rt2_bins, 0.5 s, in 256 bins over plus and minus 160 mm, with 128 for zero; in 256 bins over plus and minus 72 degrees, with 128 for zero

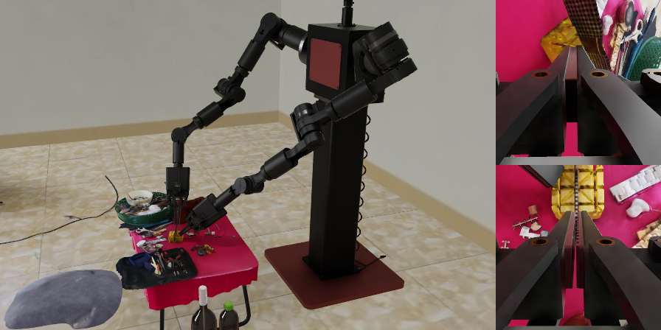R 589 -111 58, 16 47 -87, 94 -33 0, 2. L 582 -42 41, 50 -53 -69, 46 -51 73, 0. Camera 941 1677 956, -32 -88 -34, -94 34 0

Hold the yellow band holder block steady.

0 128 128 127 127 128 128 255 128 128 128 128 128 128 255
